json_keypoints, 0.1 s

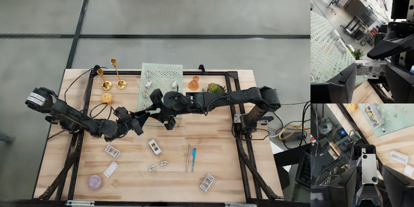R 8 44 238, 10 82 -56, -56 -42 -72, 32. L 5 60 231, 56 -83 -2, -59 -41 69, 36. Camera -310 10 1022, 42 1 -91, 1 -100 -1
{"right": {"points": [-4.4, -54.7, 305.2, 22.3, 54.9, 256.7, -6.7, 33.4, 219.7]}, "left": {"points": [-61.5, 159.2, 233.5, -11.0, 48.1, 250.6, 22.0, 71.1, 212.3]}}

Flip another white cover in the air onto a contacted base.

{"right": {"points": [-5.1, -54.2, 305.4, 12.8, 49.1, 246.3, 1.6, 40.9, 231.9]}, "left": {"points": [-61.7, 159.1, 233.4, -0.6, 55.5, 238.3, 11.3, 63.8, 224.5]}}
